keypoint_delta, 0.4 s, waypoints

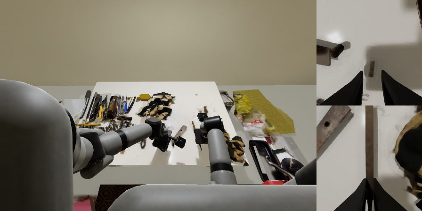R 205 689 432, -13 93 34, 99 10 10, 9. L 26 718 401, 10 99 -6, -37 -2 -93, 25. Base. Camera 738, 0 71 70, 100 0 0

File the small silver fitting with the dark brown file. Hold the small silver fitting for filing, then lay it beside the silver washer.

R500500500509501501491499499 L500505500499500496502501504
